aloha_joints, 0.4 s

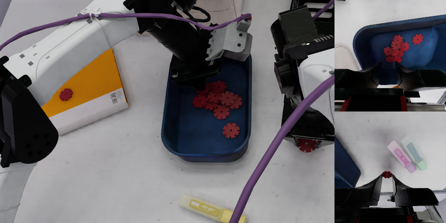R joints 17 95 59 -42 3 23, 282 -216 43, 21 -1 -98, -11 -99 -1, 30. L joints -35 145 134 -66 21 56, 406 -28 48, -4 -42 -90, -100 7 1, 41. Camera 4 -194 689, 43 31 -85, 14 -95 -27
[-0.620, 2.522, 2.346, -1.156, 0.374, 0.974, 0.50, 0.302, 1.658, 1.034, -0.737, 0.061, 0.397, 0.37]

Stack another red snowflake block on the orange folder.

[-0.614, 2.607, 2.435, -1.227, 0.366, 0.972, 0.48, 0.303, 1.682, 0.985, -0.632, 0.091, 0.383, 0.24]
